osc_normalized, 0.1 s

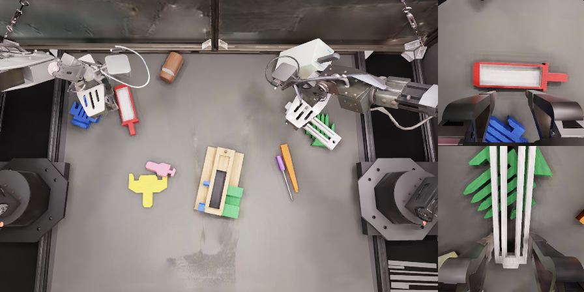R 222 -239 25, 1 0 -100, -76 64 -1, 41. L 251 265 56, 1 -24 -97, -94 -33 7, 37. Camera -3 0 769, 18 -2 -98, 0 -100 2

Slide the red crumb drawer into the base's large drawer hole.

[0.000, 0.000, 0.000, 0.000, 0.000, 0.000, 1.00, -0.038, -0.017, -0.006, 0.036, -0.038, -0.227, -0.10]
